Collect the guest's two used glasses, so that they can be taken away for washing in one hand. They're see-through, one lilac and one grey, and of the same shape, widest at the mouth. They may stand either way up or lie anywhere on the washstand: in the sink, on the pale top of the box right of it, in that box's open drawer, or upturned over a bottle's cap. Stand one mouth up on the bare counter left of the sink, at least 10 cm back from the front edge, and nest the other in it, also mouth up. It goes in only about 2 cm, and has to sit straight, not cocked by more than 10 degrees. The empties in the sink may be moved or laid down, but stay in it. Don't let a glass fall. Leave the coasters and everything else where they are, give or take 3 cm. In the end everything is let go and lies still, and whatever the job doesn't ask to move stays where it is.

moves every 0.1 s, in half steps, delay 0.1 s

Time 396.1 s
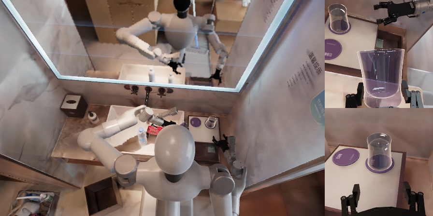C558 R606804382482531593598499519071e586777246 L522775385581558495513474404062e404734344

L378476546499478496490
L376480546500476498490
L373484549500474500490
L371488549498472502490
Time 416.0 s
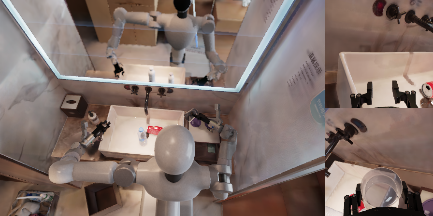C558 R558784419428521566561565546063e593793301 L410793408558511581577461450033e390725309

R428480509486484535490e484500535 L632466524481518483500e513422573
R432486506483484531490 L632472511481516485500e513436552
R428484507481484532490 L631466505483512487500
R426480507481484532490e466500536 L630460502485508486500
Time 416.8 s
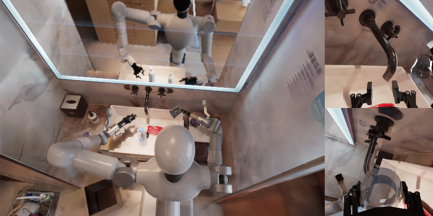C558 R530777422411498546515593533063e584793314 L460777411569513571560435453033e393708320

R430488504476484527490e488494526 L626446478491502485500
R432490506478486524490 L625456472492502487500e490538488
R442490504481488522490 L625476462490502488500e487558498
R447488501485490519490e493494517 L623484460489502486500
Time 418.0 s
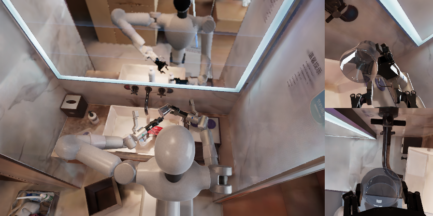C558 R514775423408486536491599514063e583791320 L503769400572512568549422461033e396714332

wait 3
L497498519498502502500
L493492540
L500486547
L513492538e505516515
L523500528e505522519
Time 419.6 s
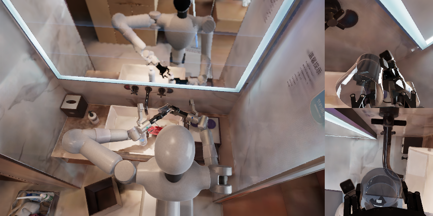C558 R514774423408486536491599514063e583791320 L509769412573514567550422462005e400717341

L500496502
L500496502
L500496502
L500496502
L500496502
L500496502
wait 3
R502502498500500500514
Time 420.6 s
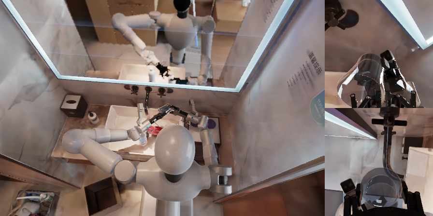C558 R514774423408486536491599514063e583791320 L509769412573514567550422462006e400717340

R502502498500500500509
R500502498500500500507e533494500
Re543490505
R504506499
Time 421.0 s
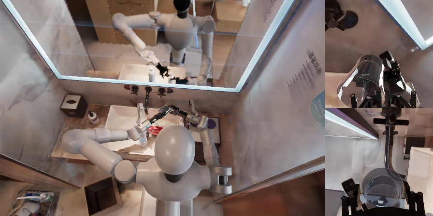C558 R514774422408485536490599514070e586791320 L509769413573513567549422461005e400717340

hold
R525504492
R549508481
R567512474500502502500 Le495508495
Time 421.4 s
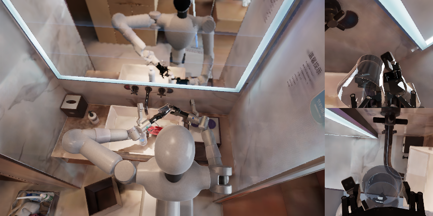C558 R518775421408486536490598514070e592789318 L509769413573513567550422461005e400717340

R566510470e573484467 Le495510495
R553494464500504512500e571486455 L480488514504512513497
R545484456503506518500 L464476527511526527497
R521492468502504512500 L432448540516530536497
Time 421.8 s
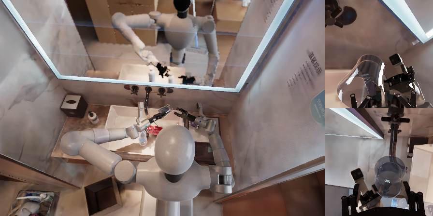C558 R529771414411476538481597517070e601788312 L506768414578519559552428454005e398716335

R506506489e528490487 L418440533515536540497
Re533482502 L400430518511536541497
R502504500 L389434501507534541497
L382442488501526538497
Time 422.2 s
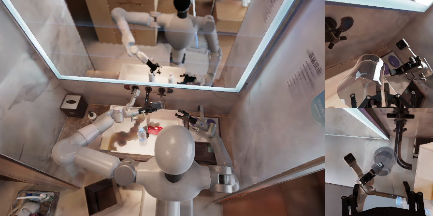C558 R530772412411475539480597517070e605787309 L488758414583542537555448435005e394712325

L381454480494518536497
Re523486504 L380472476490510534497
Re527482505 L380484474487506533497
L382500474485500531497
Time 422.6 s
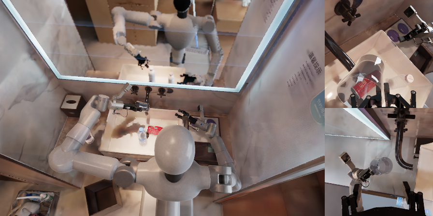C558 R530772412411475539480597517070e607786309 L463754408571566523560459432005e392712318

L382512476485494531497
L384526478487492529497
L387532479487490529497
Re517488503 L388542477487490529497
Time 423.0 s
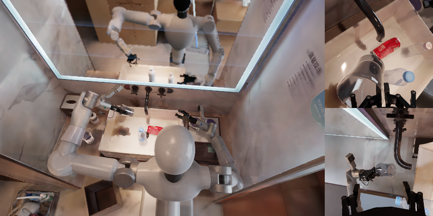C558 R530772412411475539480597517070e610784310 L438760403553583518572468439005e391713314

Re519486505 L391544479489490528497
L392552476490492526497
L394554476492494526497
L396558476492496526497
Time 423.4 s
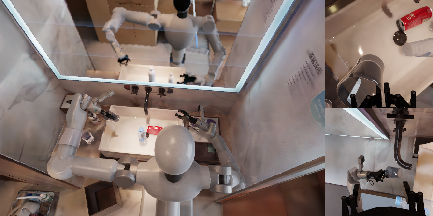C558 R530772412411475539480597517070e611783310 L415771398533593514581480445005e390715311

L396554476493496528497
L396556474493498528497
Re511492502 L397558471495502527497
Re513490504 L399564471494504525497
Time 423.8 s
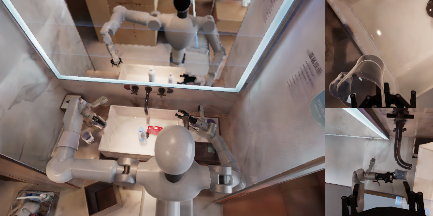C558 R530772412411475539480596517070e612783310 L394784393513599509584494445005e390715309

L398562473497504527497e505468493
L395566470497506527497e505462495
L392568462495510527497
L411564467496510521497
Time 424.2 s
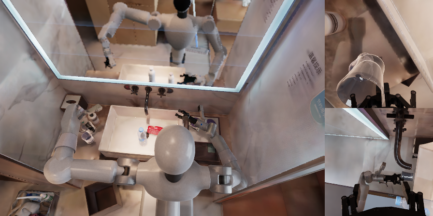C558 R530772412411475539480597517070e613782311 L373797388495600508580508440005e391712307

L424556473499508518497
L459530485500504510497
L486508492
L496498501
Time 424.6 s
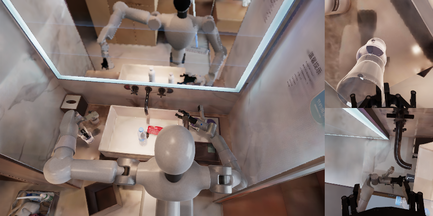C558 R530772412411475539480597517070e613782311 L364804384488599507577514437005e390713307

hold
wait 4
L503514506498500502497
L504530511497500505497
L510534508
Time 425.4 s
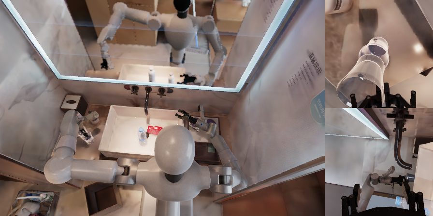C558 R530772412411475539480597517070e613782311 L363806385485599506576516437005e390715308

L509528505
L502522500
L502522500
L500522500
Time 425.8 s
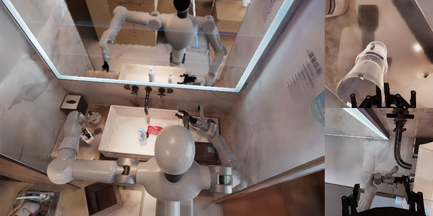C558 R530772412411475539480597517070e613782311 L364811386485599506576515437005e390721309

L500522500
L500522500
L500522500
L502514500
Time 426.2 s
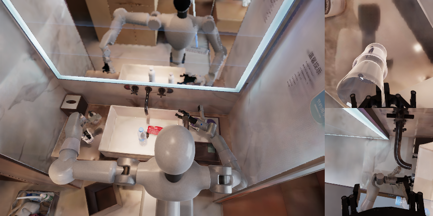C558 R530772412411475539480597517070e613782311 L364815386485599506576515437005e390724309

L502508500
L504506497
L505506495
L505506495
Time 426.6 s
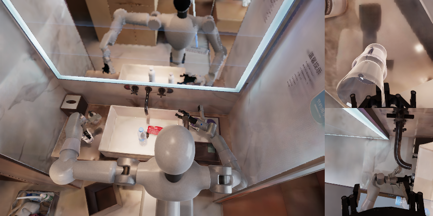C558 R530772412411475539480597517070e613782311 L364815387485599507576516437005e390725309

L505506495
L505506495
L505506495
L505506495
L505506495
L505506495
L503506495
L503506495
L505506495498500500529
L505504495498500500529
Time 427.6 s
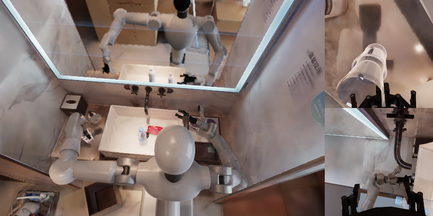C558 R530772412411475539480597517070e613782311 L364815386485599506576516437009e390725309

L504504497498500500523
L500502500500500500506
hold
hold
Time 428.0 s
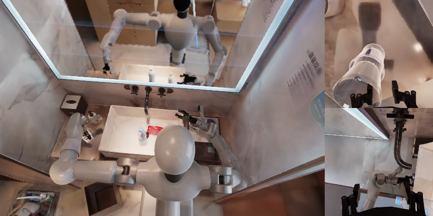C558 R530772412411475539480597517070e613782311 L365816386485599506576515437032e390725309

L502478498
L504458497
L504448497
L505450495
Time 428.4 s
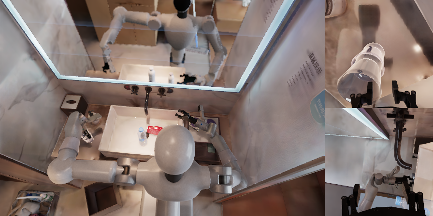C558 R530772412411475539480597517070e613782311 L366809385486599506576515437032e390717308

L506438497
L506428497
L508420499
L508416497
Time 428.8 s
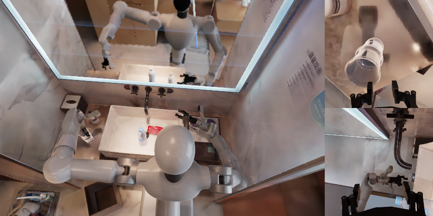C558 R530772412411475539480597517070e613782311 L367797385485599505576515437032e391708307

L506422499
L506430499
L506460501
L502484502
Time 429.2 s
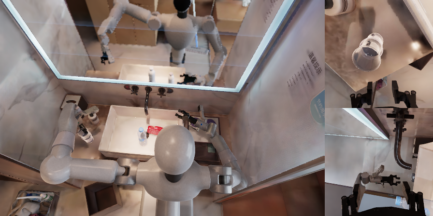C558 R530772412411475539480597517070e613782311 L368784384485599506576516437032e393701306

hold
hold
hold
hold
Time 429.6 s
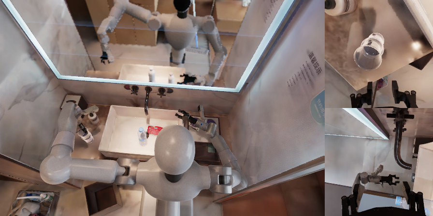C558 R530772412411475539480597517070e613782311 L368784384485599506576516437032e393700305

hold
hold
hold
hold
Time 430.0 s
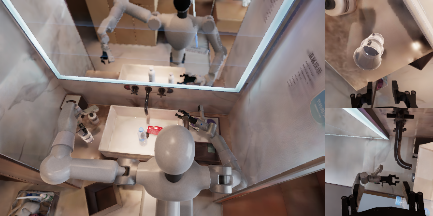C558 R530772412411475539480597517070e613782311 L368784384485599506576515437032e393700305

hold
hold
hold
hold
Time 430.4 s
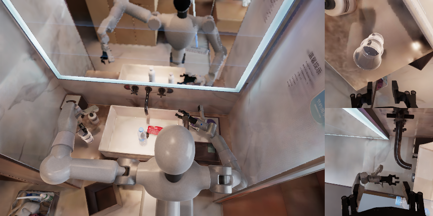C558 R530772412411475539480597517070e613782311 L368784384485599506576515437032e393700305

done
